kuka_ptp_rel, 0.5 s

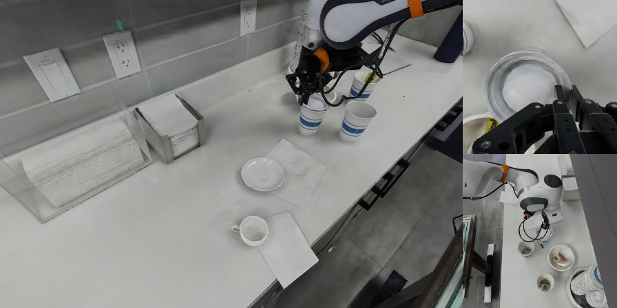R joints -15 17 18 -107 -7 123 38, 620 19 127, -1 0 -100, 51 86 0, 11. Camera 271 598 574, 52 -44 -73, -64 -77 1

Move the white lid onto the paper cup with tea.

PTP_REL {A1 0.15, A2 -0.14, A3 0.03, A4 0.21, A5 -0.11, A6 -0.47, A7 0.16}
GRIP(62.7)
